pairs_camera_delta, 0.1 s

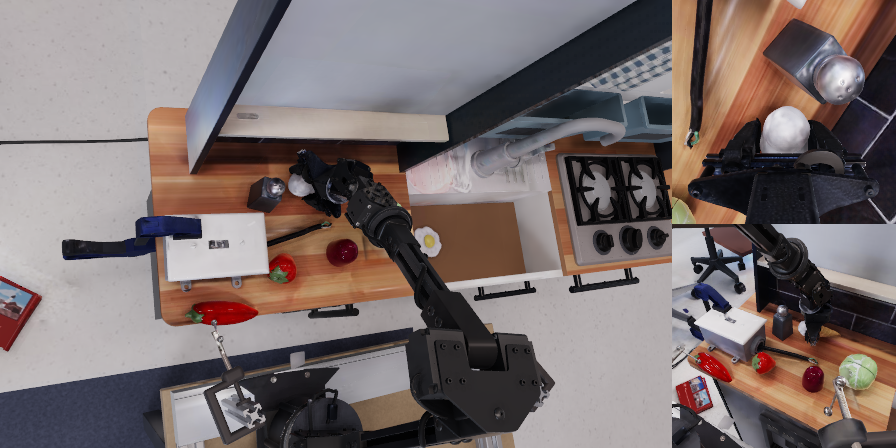R -41 -58 743, -47 -16 87, -40 -84 -37, 39. Camera 800, 42 -18 -89

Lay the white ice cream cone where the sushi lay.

position x=+20 y=+13 z=-12 rotation rx=+2.3 ry=-0.7 rz=-7.6 grip=-12
